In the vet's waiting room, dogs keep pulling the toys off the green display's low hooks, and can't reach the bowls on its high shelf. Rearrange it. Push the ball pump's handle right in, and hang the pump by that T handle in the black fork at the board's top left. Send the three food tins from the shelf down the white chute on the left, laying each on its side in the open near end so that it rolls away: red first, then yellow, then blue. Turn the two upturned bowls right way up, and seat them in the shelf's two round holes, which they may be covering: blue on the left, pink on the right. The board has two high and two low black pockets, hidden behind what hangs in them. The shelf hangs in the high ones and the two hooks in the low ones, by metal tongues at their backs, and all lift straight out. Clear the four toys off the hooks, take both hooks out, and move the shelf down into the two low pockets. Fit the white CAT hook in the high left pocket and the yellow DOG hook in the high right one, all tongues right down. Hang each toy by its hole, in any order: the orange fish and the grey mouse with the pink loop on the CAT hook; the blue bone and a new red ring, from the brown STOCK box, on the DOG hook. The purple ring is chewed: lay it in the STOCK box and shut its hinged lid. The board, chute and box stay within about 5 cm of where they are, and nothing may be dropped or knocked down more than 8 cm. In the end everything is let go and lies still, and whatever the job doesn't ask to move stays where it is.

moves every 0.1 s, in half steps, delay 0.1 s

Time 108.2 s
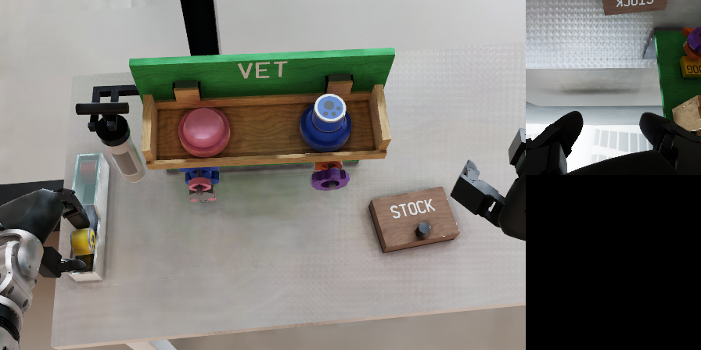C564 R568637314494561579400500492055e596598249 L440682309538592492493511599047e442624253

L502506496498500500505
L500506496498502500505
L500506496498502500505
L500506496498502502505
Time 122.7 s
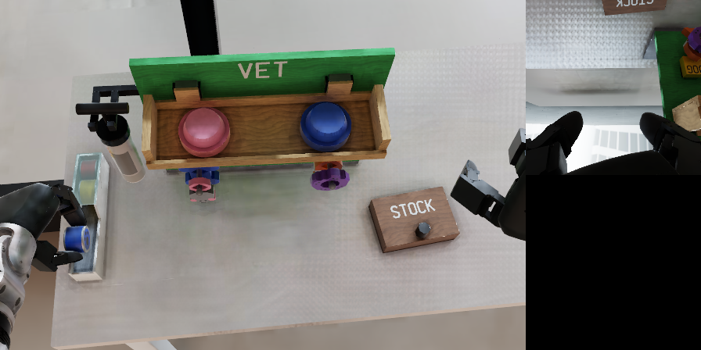C564 R568637314494561579400500492056e596598249 L440677308538592491495512599035e441623251

L494504495
L496504496
L496504496
L496504496
L496504496
L496504496
L496502498
hold
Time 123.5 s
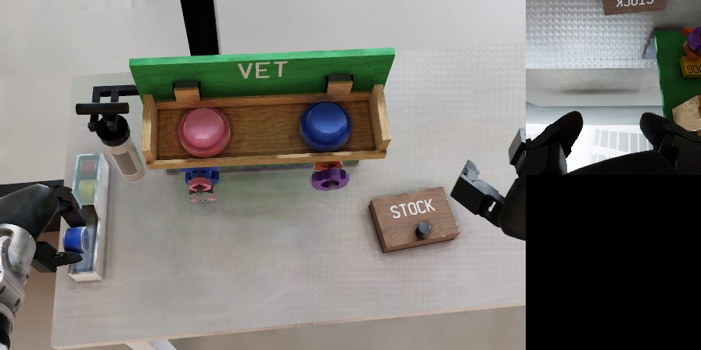C564 R568637314494561579400500492056e596598249 L439677308538592491495512599035e441623251

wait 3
L502506500
L504512500500502498490
L504512502
L500512500
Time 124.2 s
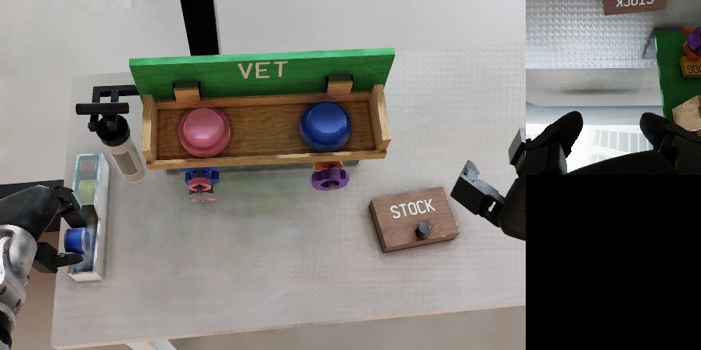C564 R568637314494561579400500492056e596598249 L440679308539592490495512599035e441624251

L498512500
L500516498
L500518498
L500518500
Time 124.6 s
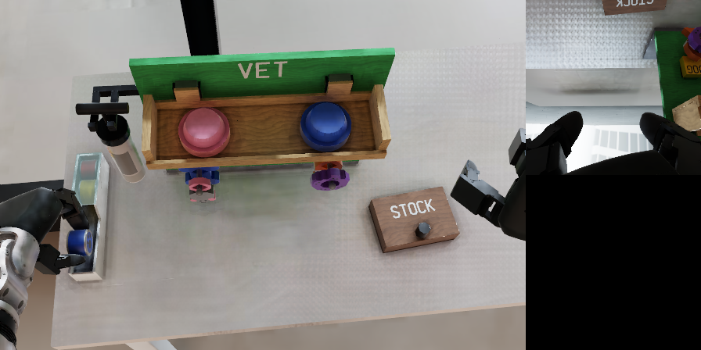C564 R568637314494561579400500492056e596598249 L440681308539592490495512599035e442625252

L500512500500500502523
L498506500500500502523
L500502498500500500517
L498502498500500500512
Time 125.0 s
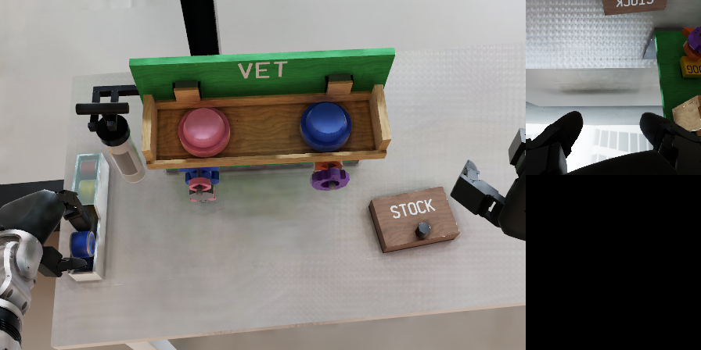C564 R568637314494561579400500492056e596598249 L440682308539592491495512599042e443626252

L500502498500500500509
L500502498498500500507
L500502498498498500506
L500502498498498500505
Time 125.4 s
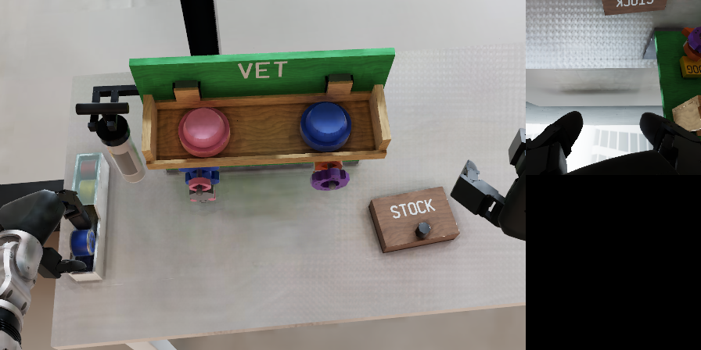C564 R568637314494561579400500492056e596598249 L440682308539592491496512599047e443626252

L500502498498500500505
L500502498500500500505
L500500498500500500505
L502500498500500500505
L498502498498500500505
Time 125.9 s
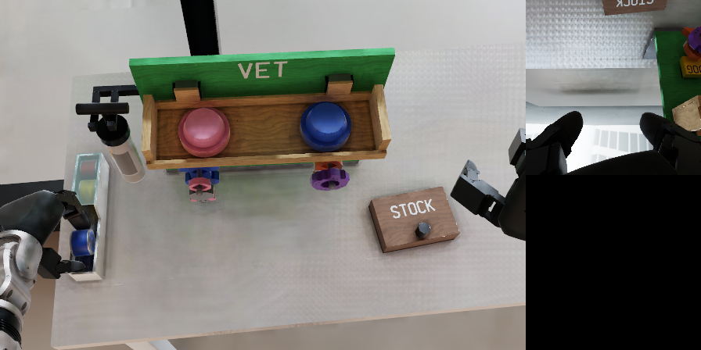C564 R568637314494561579400500492056e596598249 L440682308538592491495512599047e443626252

L498502498498498500505
L498502498498500500505
L502502498500500500505
L500500498500500500505
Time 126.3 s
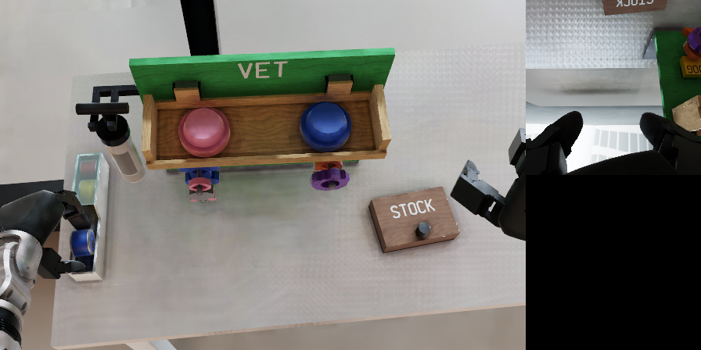C564 R568637314494561579400500492056e596598249 L440682308538592491495512599047e443626252

L502500498500500500505
L498500498498500500505
L498502498498498500505
L498502498498498500505
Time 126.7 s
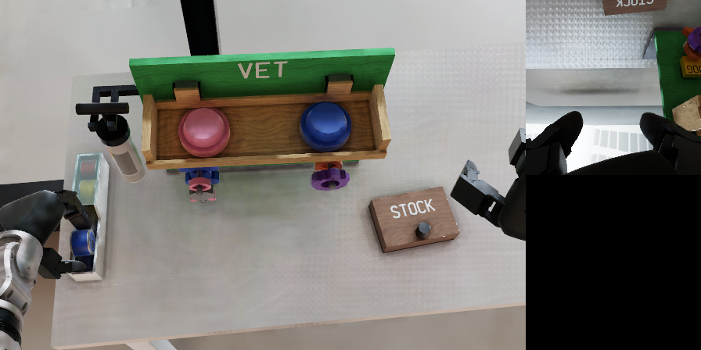C564 R568637314494561579400500492056e596598249 L440682308538592491495512599047e443626252

hold
hold
hold
hold
hold
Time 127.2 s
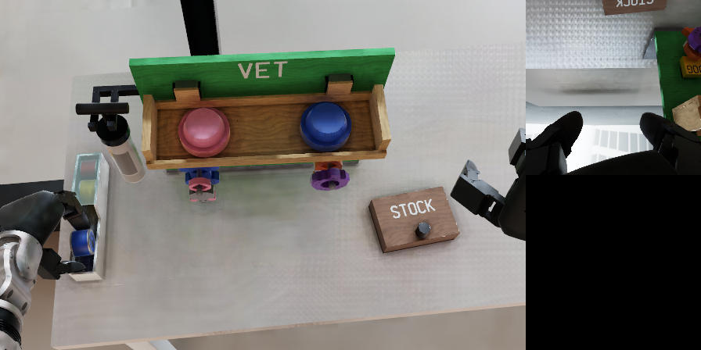C564 R568637314494561579400500492056e596598249 L439682308538592491495512599048e443626252

hold
R480496504496502500500 L500474500
R459492506494502499500 L500448500
R431482512490502501500 L510430503508510505510
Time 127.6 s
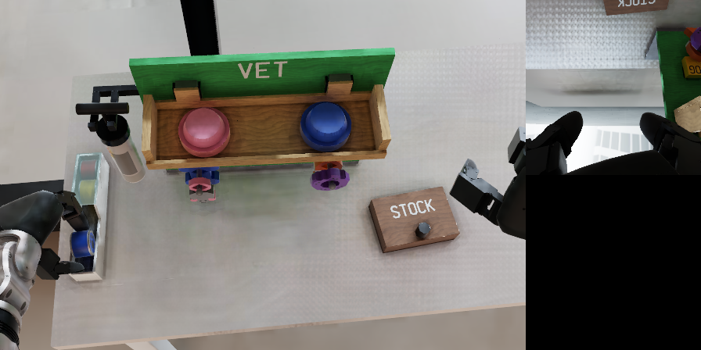C564 R567637315495562578400501493056e596598249 L439680308537592490495513599048e442625251

R414478514488504503500 L518430506515518509510
R396472521486506503500 L528442507523530516509
R385468524484506503500 L530452507528538523508
R379470527482508500500 L530456507532542527506
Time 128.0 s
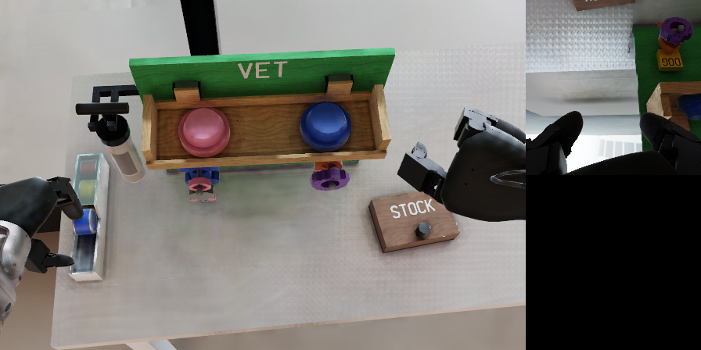C564 R551633318496567574400499496056e594602256 L441670308530595494504505600052e439617247

R383474530482512500500 L530456505534544527506
R395486531482514500500 L530458503534544527505
R411496532484518499500 L530460503533544529505
R437506530488518499500 L530462503532544529505
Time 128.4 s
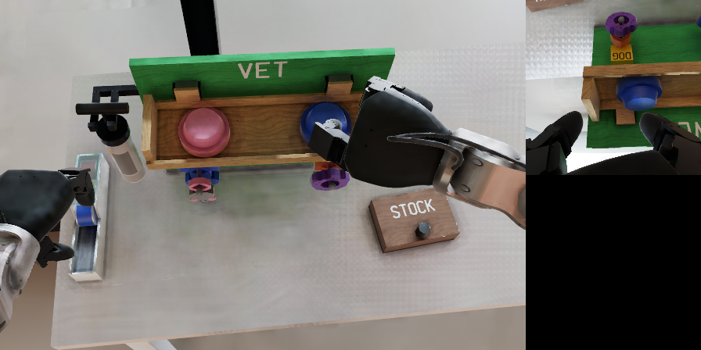C564 R529630323499575566400498500056e587608271 L445662308514599507529489595053e437613244

R453512526490514499500 L528462503532544529505
R478506518496510500500 L528458503532544529505
R489496509e487510509 L528456503533544529505
R498490504 L530456503534544527505
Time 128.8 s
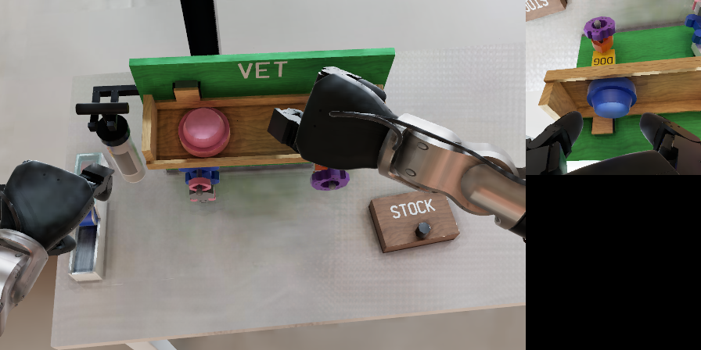C564 R521633326504579561400499507056e579611278 L450656308501597523555480581053e437610242

R496488502 L530456505534544527505
R496486502 L530456505533544529505
R496490502 L528456503533544529505
R496490502 L528456503533542529505
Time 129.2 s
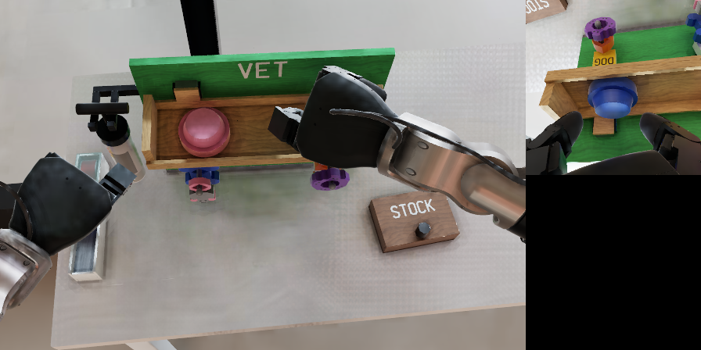C564 R521633326504580560400499508056e579612278 L455649309493590544579478557053e437607240

R496490502 L528456503532542529505
R494490501 L528456503532544529505
R494490501 L528458501532544527505
R496490502 L526458500534544527505
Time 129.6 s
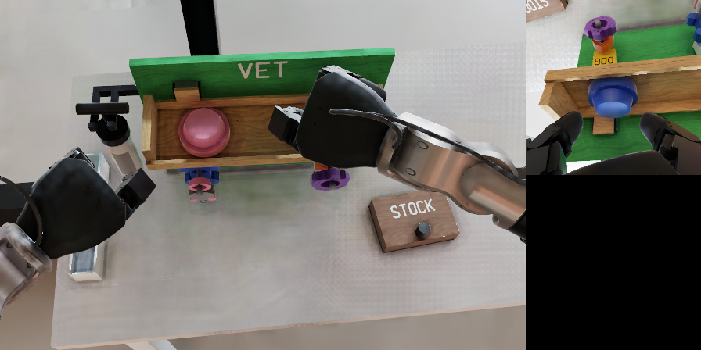C564 R521633326504579561400499508056e579612278 L459642309492580559592483535053e437605240

R496490500 L526458500533542529505
R496492500 L524458500532540529505
R496492500 L524460500530540527505
R496492502 L516474499518526518505
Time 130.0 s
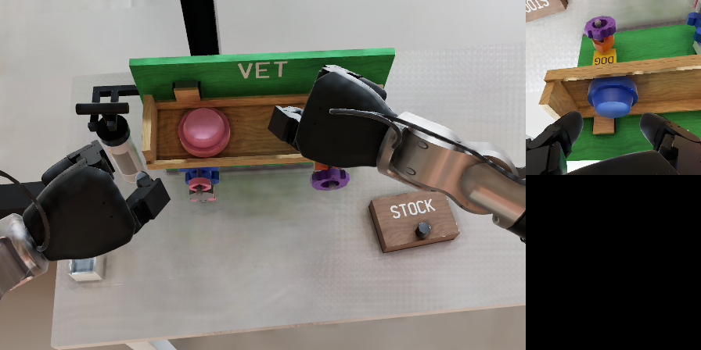C564 R521633326505579561400499508056e579612278 L463636309497567574599495509053e437604240

R496492502 L508488501509512509505
R498492502 L504496500504504500505
R496492502 L504494500502502498505
R496492502 L504494500
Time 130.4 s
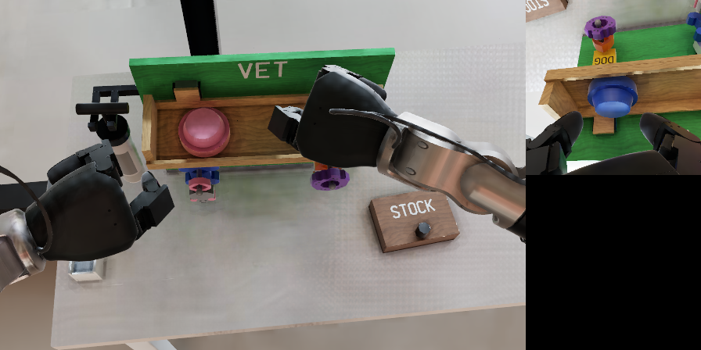C564 R521633326505579561400499508056e579612278 L464634309499562578600501501054e437604240

R496492502 L502496500
R496492500 L502496502
R496492500 L502496502
R496492500 L502496500
R498492502 L504496500
R498492502 L504496500
R498492500 L502496502
R496492500 L502496502
R496492500 L502496502
R498492502 L504496500
R498492502 L504496500
R498492502 L504496500
R496492500 L502496502
R496492500 L502496502
R496494500
R498496500
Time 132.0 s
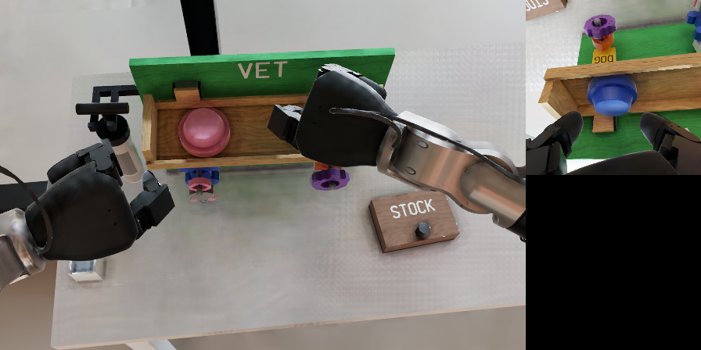C564 R521632326504579561400499508056e579612278 L465634309499562578600500500054e437604240

R498496500
R498496502
R498494502
R498496502
R498496500
R498506504
R497514508
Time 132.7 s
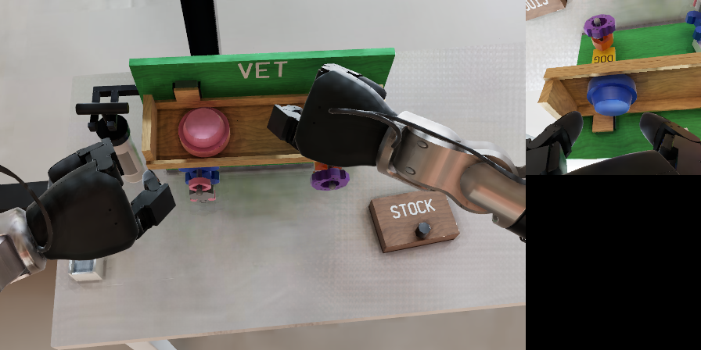C564 R521632326504579561400499508056e579612278 L465633309500562579600500500054e437604240

R499522512
R501524510
R501514506
R499512506
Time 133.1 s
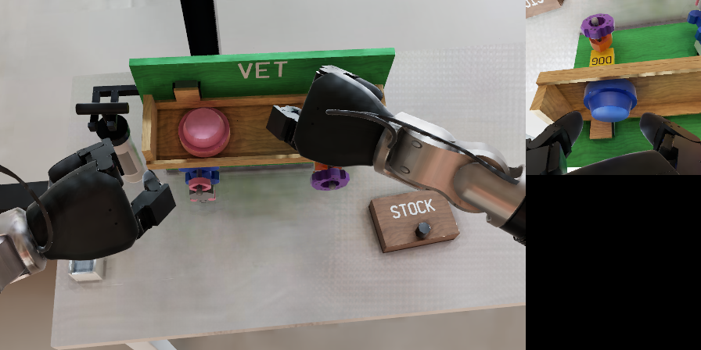C564 R521635328504579562400499508056e578613279 L465633309500562579600500500054e437604240

R499514506
R499518508
R501518508
R499512506
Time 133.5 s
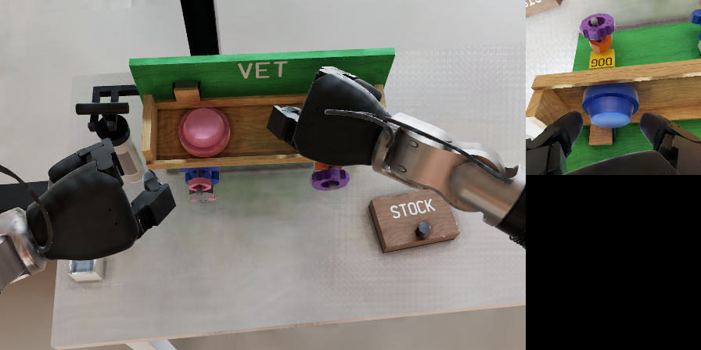C564 R521637329504579562400499508056e578614279 L465633309500562579600500500054e437604240

R500506502498500500461
R498504500498500500461
R498502498498500500471
R498502498500500500480
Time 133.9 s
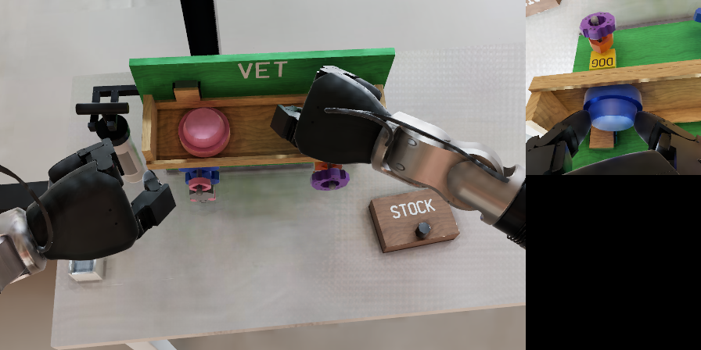C564 R521638330505579562400499509041e577614279 L465633309500562579600500500054e437604240

R498502498498498500480
R498502498498498500480
R498502498
R496502496
R496502496
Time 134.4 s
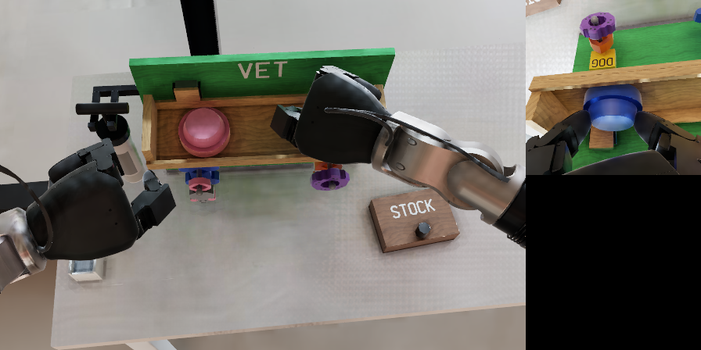C564 R521638330504579561400499508041e577614279 L465633309500562579600500500054e437604240

hold
R498502498
R498502498
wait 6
R484490499
R468478497
R452478500
R449484505
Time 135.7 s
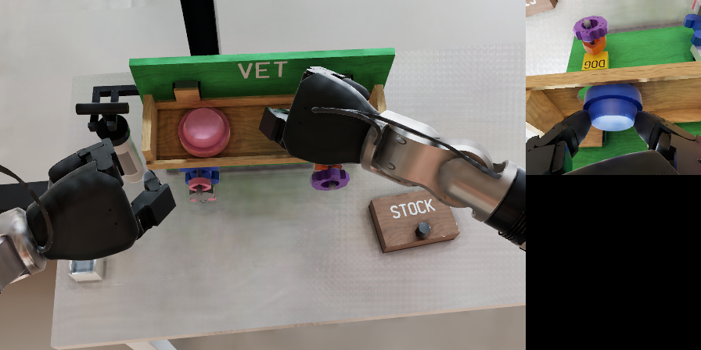C564 R517637329503580560400500506041e575614281 L465633309500562579600500500054e437604240

R457490508504506500490
R469494509504506500490
R475494508504506500490
R479492508504504500490
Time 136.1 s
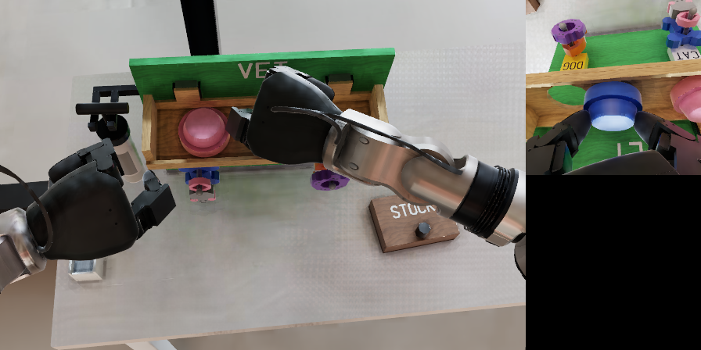C564 R508636329503580559400499506041e568615284 L465633309500562579600500500054e437604240

R483490509506504501490
R485492509506504501490
R489492509506504501490
R493496509504504502490
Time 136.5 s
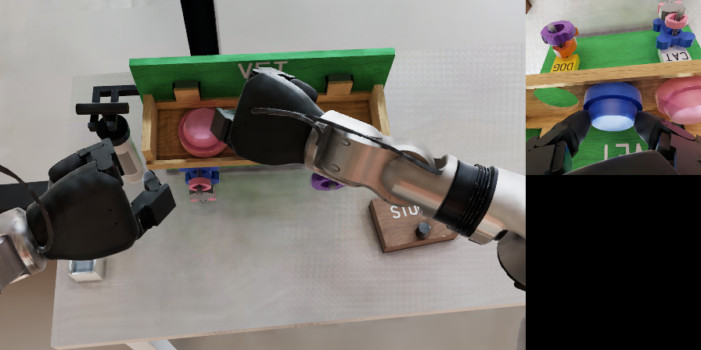C564 R505637329503580559400500506041e565615285 L465633309500562579600500500054e437604240

R497502508
R497504508
R499502506506502501522
R501498506504502500522
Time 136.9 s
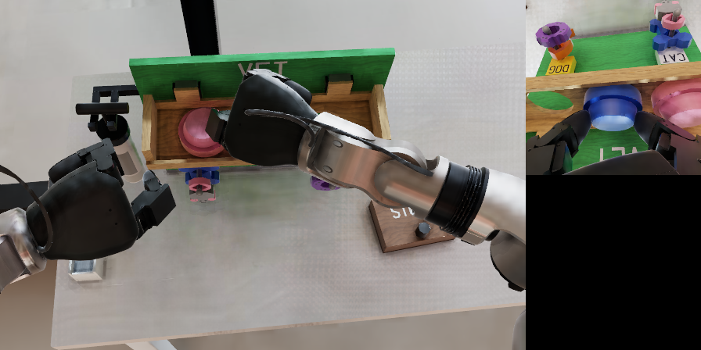C564 R503638329503580560400499507042e564616285 L465633309500562579600500500054e437604240

R504498504504502500515
R504496504504502500512
R502496504504502500509
R502494504504502500507
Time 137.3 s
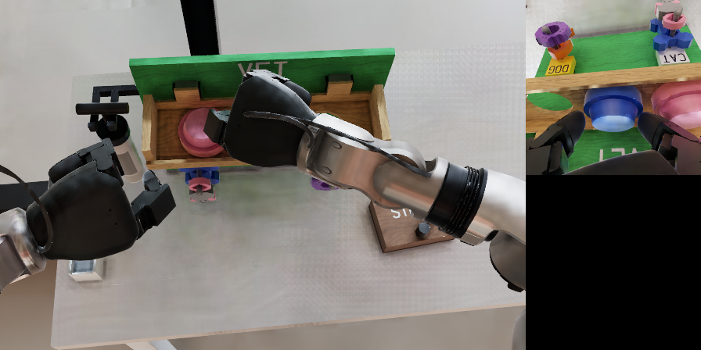C564 R503638329504580560400499507052e564616285 L465633309500562579600500500054e437604240

R502494504504502502506
R502494504502502502505
R502494504502502502505
R502494504504502500505
R502494504504502500505
R502494504504502500505
R502494504504502502505
R502494504504502500505
R502494504502502500505
R502494504502502500505
R502494504502502500505
R502494504504502502505
R502494504504502502505
R502494504
R502494504
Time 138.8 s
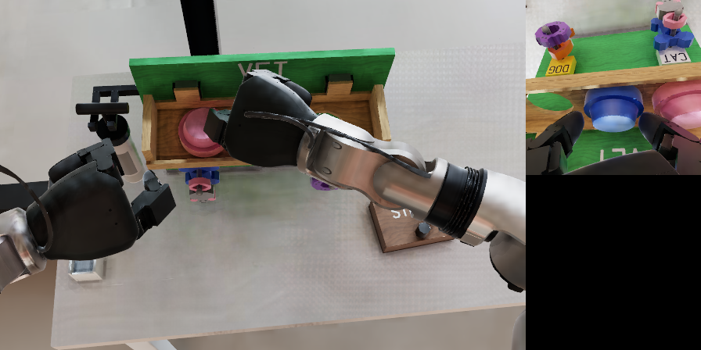C564 R504638329504580560400499508054e564616285 L465633309500562579600500500054e437604240

R502494504
R502494504
R502494504
R502494504
R502496504
R502496502
hold
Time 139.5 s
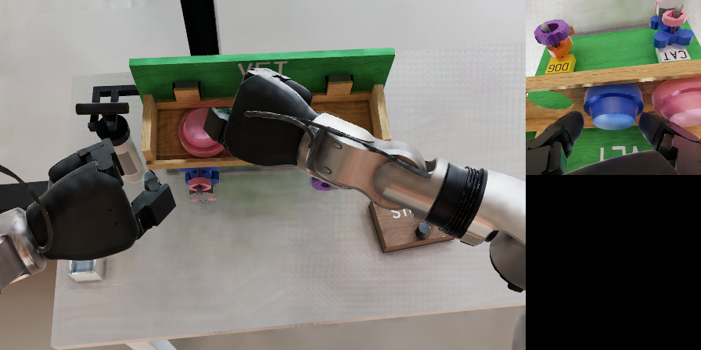C564 R504638329504579561400499508054e564616285 L465633309500562579600500500054e437604240

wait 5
R501476490
R502452478
R520454476504494500500 L515496511496504500500
R538472477506488501500 L532494525492506499500
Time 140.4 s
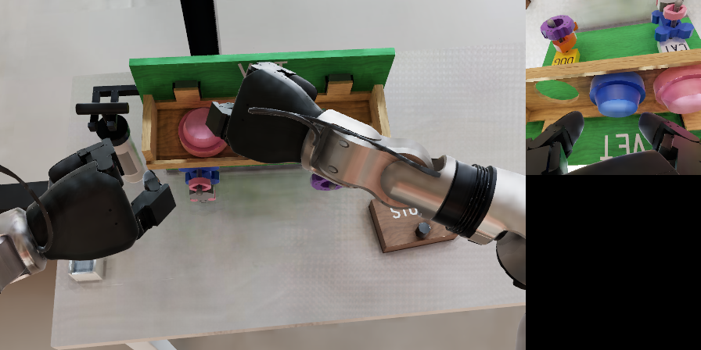C564 R505633328504578562400499509054e566614284 L465634309501562578600500499054e438604241

R560488479510482501500 L543486538490504501500
R564494478510480501500 L543482540488502503500
R568496476512478501500 L545478540486502501500
R540496480508482501500 L528486527488502501500
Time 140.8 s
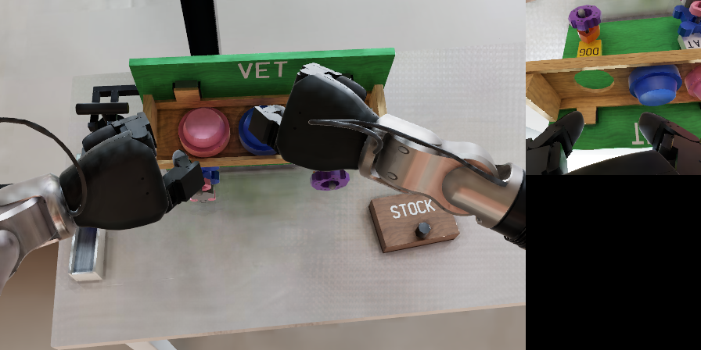C564 R519630325499574568400498500054e579612278 L475631316504567574600500494054e439606250

R544500480508484501500 L524490524488500501500
R554502481510486501500 L528492525488500501500
R574506481510486501500 L537490530486502501500
R548504482508486501500 L524494522488502501500
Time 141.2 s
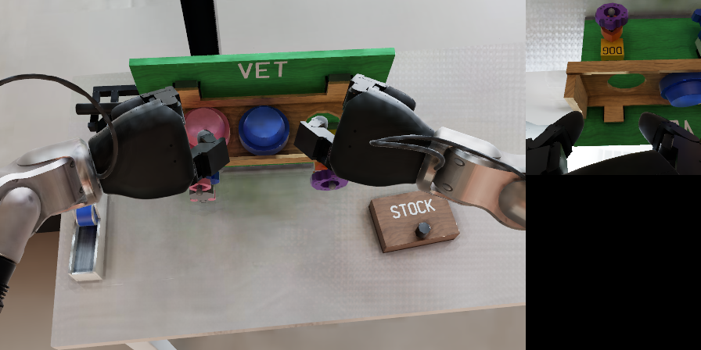C564 R528630323495570571400498494054e586610271 L480629320505572570600501493054e442607257

R550508482508488501500 L518502518488500501500
R556512481508490501500 L517508516488500503500
R564514482506492499500 L521506516490502501500
R550508484506492501500 L517504514492502501500
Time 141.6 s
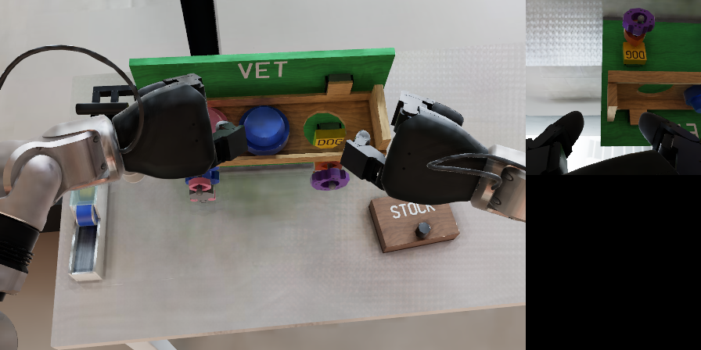C564 R539632320491566574401499488054e592607263 L484630323505577564600501491054e446607263

R531506491504494502500 L511502509
R527508492 L505498507
R527508492502498502500 L502494504
R531510493 L502492502
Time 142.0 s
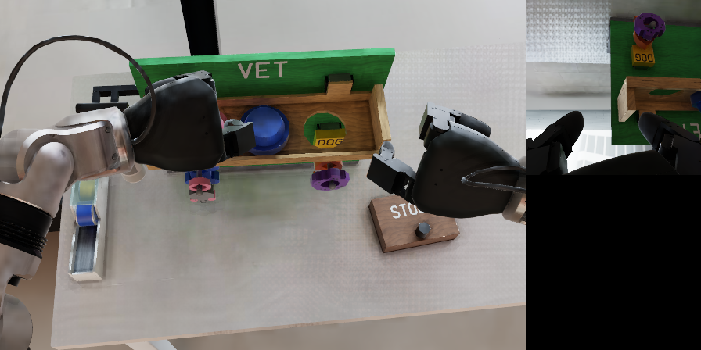C564 R546632318487563576401499484054e595605258 L486632325505579561600501491054e448607265

R525512494500500500500 L504492502
R522512496 L504492502
R522512496498500500500 L504492502
R524512496 L504492502
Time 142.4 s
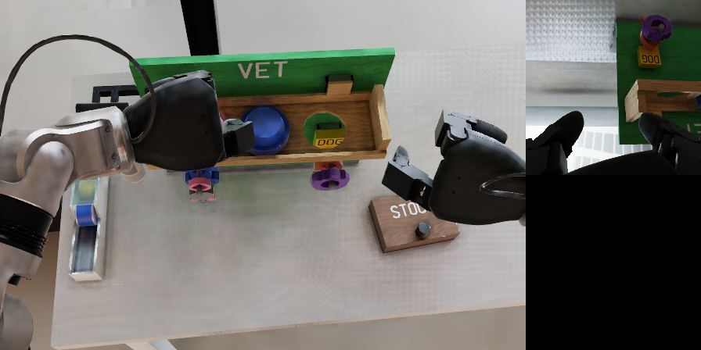C564 R548633317486562577402500482054e595603255 L486632325505579561600501491054e448607265

R524512496498502500500 L504492502
R520512498 L502496500
R512510499
R508510499 L502496500
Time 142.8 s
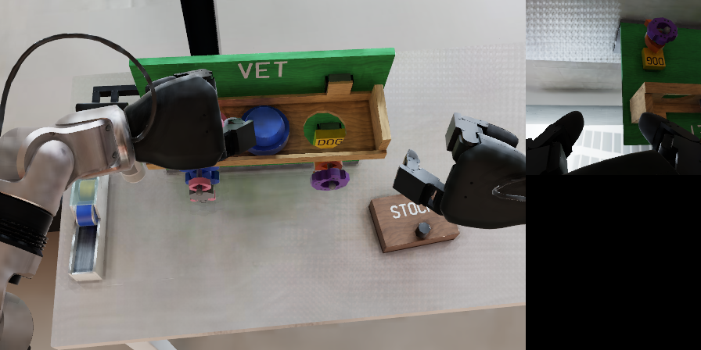C564 R551633316485561578402500481054e595603254 L486631325505579561600501491054e448607265

R508510499 L500496502
R508510499 L500496502
R508510499 L500496500
R508510499 L502496500
R508508499 L502496500
R508508499 L500496502
R508510499 L500496502
R506510499
R506510499 L502496500
R506510499 L502496500
R508510499
R508510499
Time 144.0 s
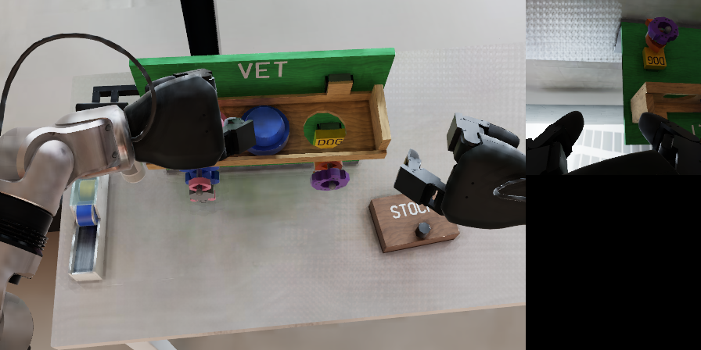C564 R551634316486561578402500482054e595603254 L486631325505579561600501491054e448606265

R506506501
R506504501
R506504501
R504504500
R504506500
R504506500
R504504500
R504504500
R504504500
R504504500
R504504500
R504504500 L499510506
R504504500 L499518510498500500500
R502504498 L499522512
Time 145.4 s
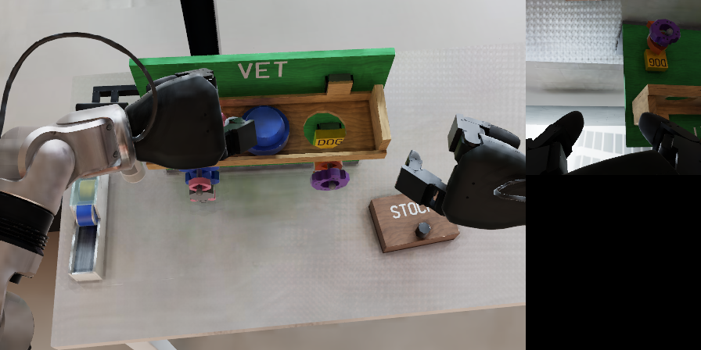C564 R552634316486562577402500482054e595603254 L487631325506579561600501490054e449607266

L495526512
L497518506
L497516506
L497518506
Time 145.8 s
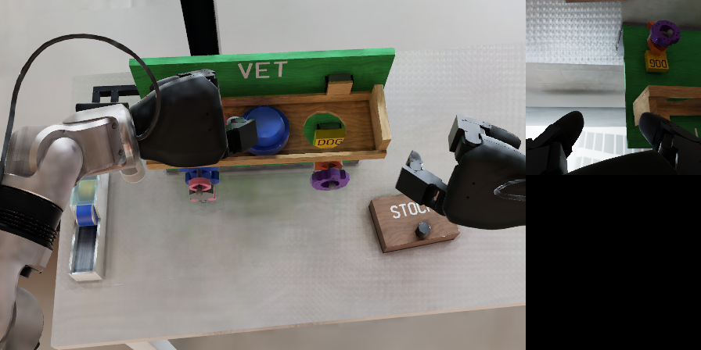C564 R552634316486562577402500483054e595603254 L487634327506579561600500490054e450608267

L497522508
L497522508
L497516506500498502462
L498510504500498502462
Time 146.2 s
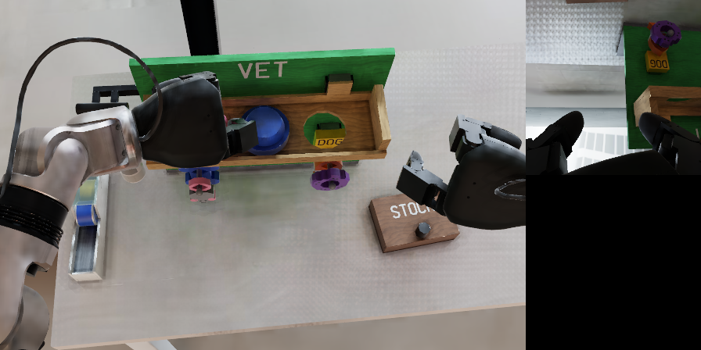C564 R552634316487562577401500483054e596603254 L487636328506579561600500490051e450609268

L498506502500500502473
L498506500498500502482
L498506500498500502482
L498506500500500502482
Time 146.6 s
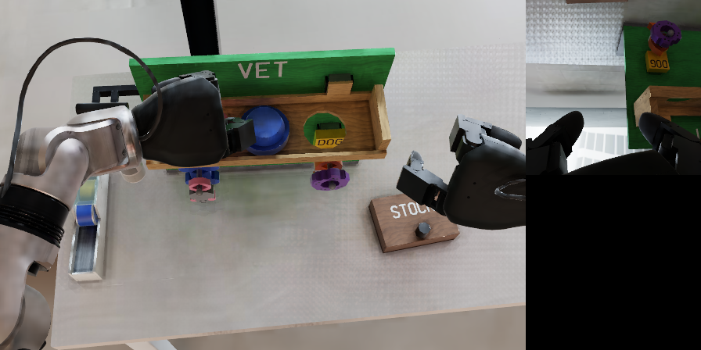C564 R552634316487562577401500483054e596603254 L486637328505579561600500491040e451609268

L498506500
L498506500
L498506500
L498506500
L498506500
L496506500
L496506500
L496506500
L496506500
L496506500
L496506500
L496506500
L498506500
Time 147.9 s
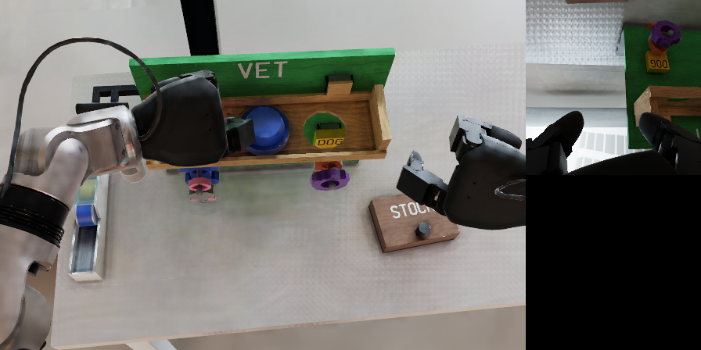C564 R552634316487562577401500483054e596603254 L486637328505579561600500491040e451609268

L498506500
L498506500
L498506500
L498506500
L498506498
R484500497491504515523 L498482500
R471500491481510530523 L498458500
